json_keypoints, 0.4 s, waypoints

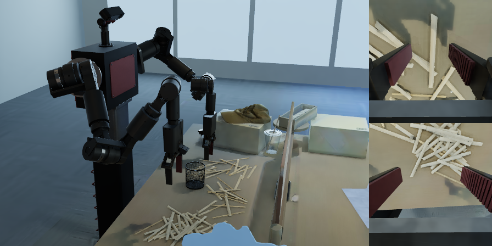R 446 -434 181, 0 2 -100, -1 -100 -2, 86. L 414 106 37, -2 0 -100, 0 100 0, 59. Camera 943 -1675 885, -32 88 -34, 94 35 0
{"right": {"points": [445.6, -436.3, 301.3, 446.5, -380.9, 182.4, 445.3, -486.5, 180.2]}, "left": {"points": [416.3, 106.0, 157.1, 414.3, 145.2, 37.1, 414.6, 66.6, 37.2]}}

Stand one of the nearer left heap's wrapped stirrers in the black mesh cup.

{"right": {"points": [445.7, -436.4, 301.3, 446.6, -381.1, 182.4, 445.3, -486.6, 180.2]}, "left": {"points": [415.9, 108.2, 156.0, 413.5, 129.7, 36.0, 414.5, 86.4, 36.0]}}
